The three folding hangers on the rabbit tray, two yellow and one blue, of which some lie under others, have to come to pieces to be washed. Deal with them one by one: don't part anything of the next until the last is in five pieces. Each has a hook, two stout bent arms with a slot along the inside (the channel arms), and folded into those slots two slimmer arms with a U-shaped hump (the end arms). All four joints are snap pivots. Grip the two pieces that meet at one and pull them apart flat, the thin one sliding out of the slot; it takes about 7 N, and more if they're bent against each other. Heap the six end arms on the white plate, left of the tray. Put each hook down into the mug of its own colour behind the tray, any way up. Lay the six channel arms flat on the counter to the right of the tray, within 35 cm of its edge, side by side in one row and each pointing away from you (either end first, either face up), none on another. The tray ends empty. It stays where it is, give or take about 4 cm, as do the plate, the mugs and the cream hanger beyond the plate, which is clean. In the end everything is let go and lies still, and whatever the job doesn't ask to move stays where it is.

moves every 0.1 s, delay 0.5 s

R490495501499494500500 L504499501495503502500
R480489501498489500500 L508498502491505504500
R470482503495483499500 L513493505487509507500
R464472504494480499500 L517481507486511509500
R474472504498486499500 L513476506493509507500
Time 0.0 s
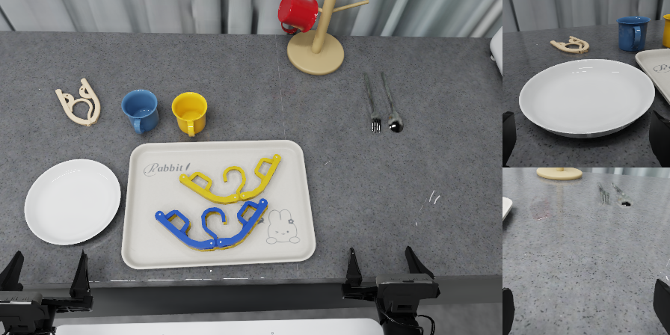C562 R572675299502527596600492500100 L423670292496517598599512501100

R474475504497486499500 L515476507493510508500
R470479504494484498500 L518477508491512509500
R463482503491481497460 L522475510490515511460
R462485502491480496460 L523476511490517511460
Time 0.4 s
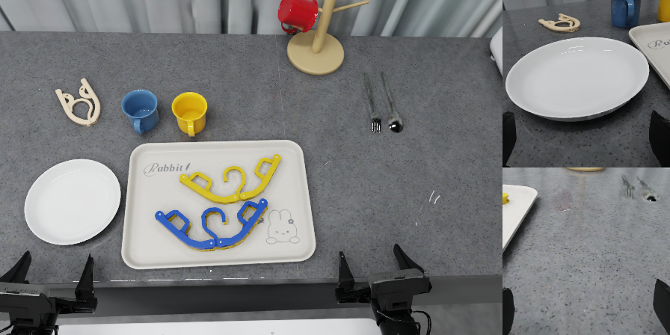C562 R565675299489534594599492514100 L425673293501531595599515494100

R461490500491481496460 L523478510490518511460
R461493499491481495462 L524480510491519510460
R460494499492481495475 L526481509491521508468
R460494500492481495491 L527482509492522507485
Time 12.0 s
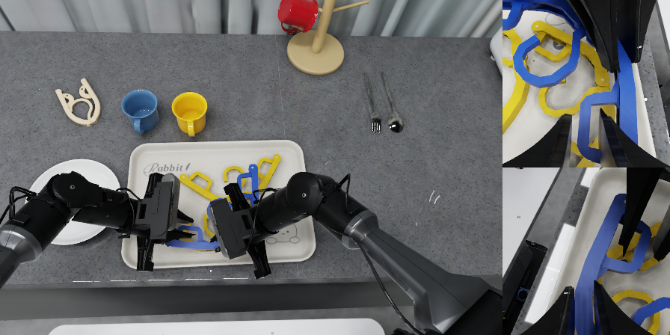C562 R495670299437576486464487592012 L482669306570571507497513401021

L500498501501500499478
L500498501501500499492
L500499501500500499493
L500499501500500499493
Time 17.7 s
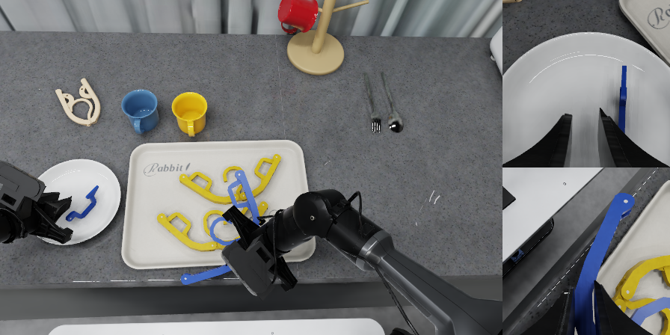C562 R502671290447583484434471569012 L420673320529573562589503455021

L501496495496499501500
L502496495496499502500
L502496494496499502500
L501496496497499502500
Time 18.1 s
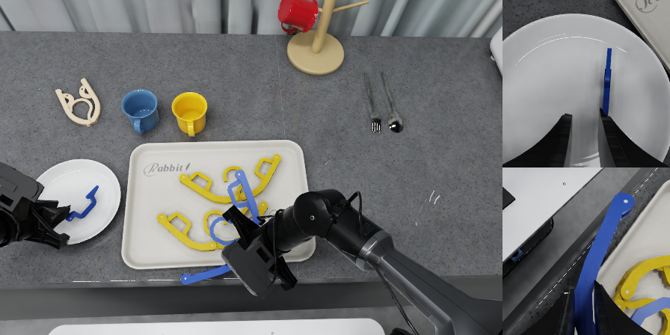C562 R502671290447583484434470569012 L421672315530578555589498455021

L500496498
L499497501
L499497502
L499497502
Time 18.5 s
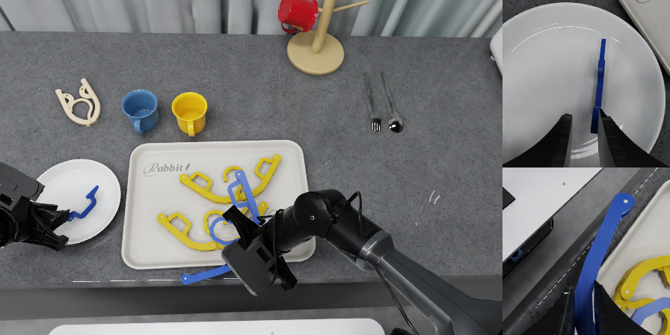C562 R502671290447583484434470569012 L421671313529582550589496455021

L499497502
L499498502
L500499502
hold
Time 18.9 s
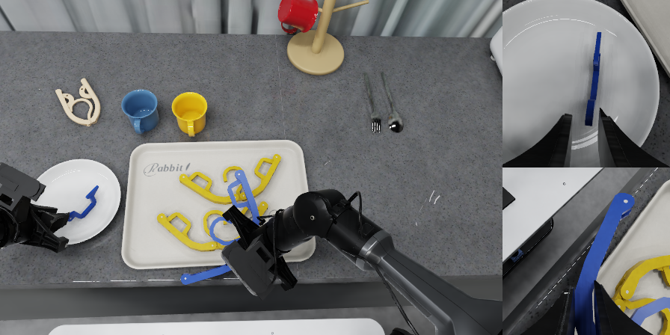C562 R502671290447583484434470569012 L422671312529583547589495455021

hold
hold
hold
L501505503498502499500
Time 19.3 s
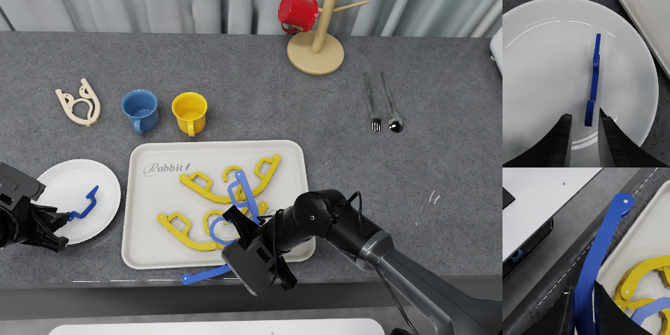C562 R502671290447583484434470569012 L422671312528583548589495455021

L504511505495503498500
L507516507493505497500
L508519507492505497500
L507517506493505498500
L506515504494504498500
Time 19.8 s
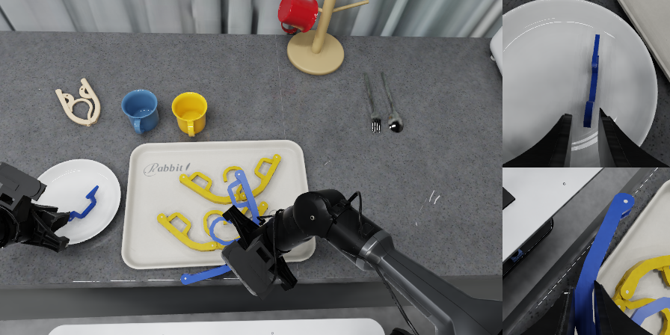C562 R502671290447583484434470569012 L422671312528583548589495455021

L505513503495504498500
L505512503495504498500
L504508501496503499500
L503505500498502499500
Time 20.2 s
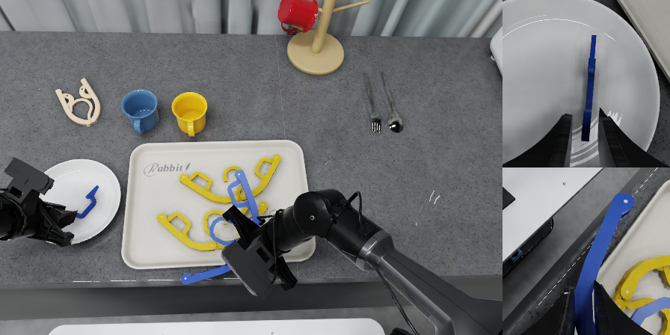C562 R502671290447583484434470569012 L424675314533585541587490452021

L502503498
L502502498
L502502498499501499479
L502502497499501499479
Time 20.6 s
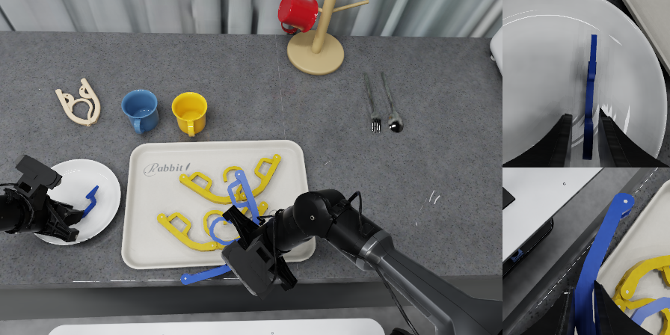C562 R502671290447583484434471569012 L425678316535587535585485450021

L502502497499501499492
L502501498499501499495
L502501498499501499495
L502501498499500499495
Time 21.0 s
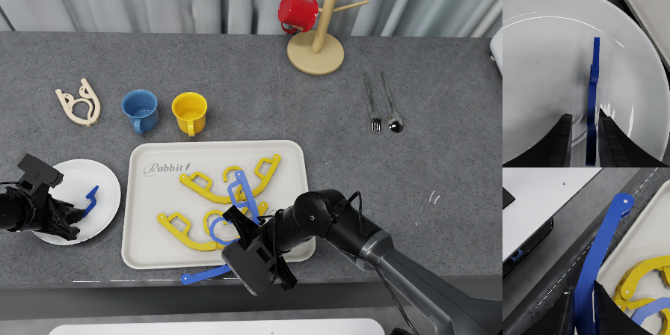C562 R502671290447583484434471569012 L425679317535587535585486450014

L501490498
L501479498500500500495
L497477501503500506495
L493480502507500512495
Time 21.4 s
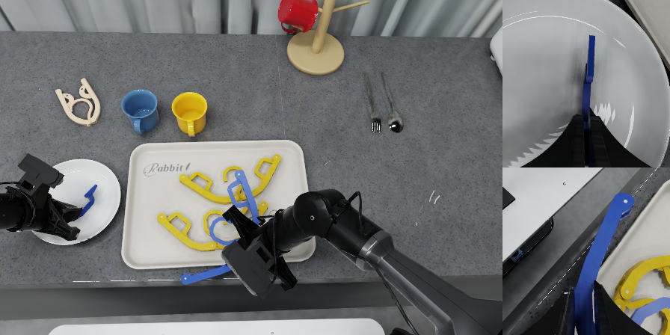C562 R502671290447583484434471569012 L425679317535587535585486449005

L491488503510501516495
L489493505511501518495
L486497507512500519495
L485498508513499519495
L484497509514499519495
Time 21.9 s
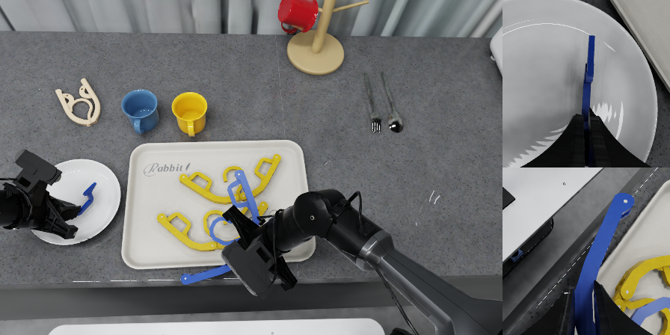C562 R502671290447583484434470569012 L426675316535587535585487448005

L483495510515500519495
L483494511516501519495
L482493512517501519495
L483498513516500516495
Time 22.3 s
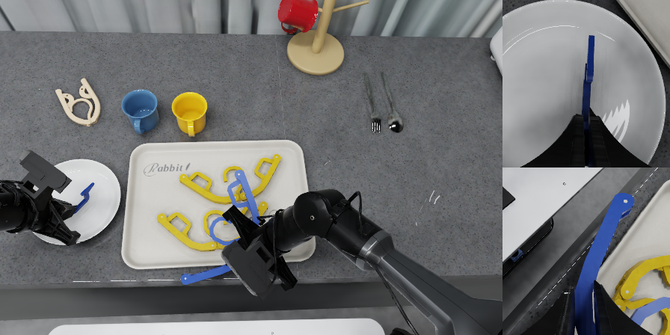C562 R502671290447583484434470569012 L424673316521589541583506445005

L485501513514500513495
L487500513512500510495
L489498512510500508495
L490497512509500507495
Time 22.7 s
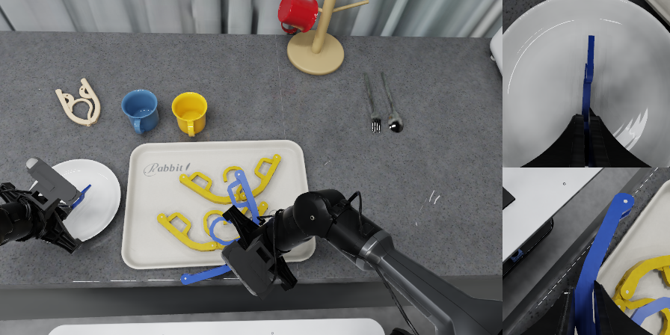C562 R502671290447583484434470569012 L422675316507586550579526444005

L492496512508500505495
L492497512507499505495
L492500511506499505495
L492501510506499505495
